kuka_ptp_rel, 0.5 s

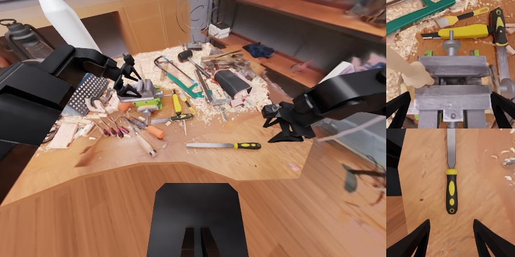R joints -82 67 100 -122 -70 31 59, 395 -223 132, 1 27 -96, 100 -3 1, 54. L joints 60 -37 -43 42 45 -86 -41, 647 274 101, 10 -63 -77, -99 -15 0, 99. Torso joints 100. Base. Camera 216 26 465, 51 0 -86, 0 -100 0

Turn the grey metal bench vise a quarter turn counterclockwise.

R: GRIP(54.7)
L: PTP_REL {A1 0.00, A2 -0.35, A3 -0.58, A4 0.14, A5 0.34, A6 0.00, A7 0.58}
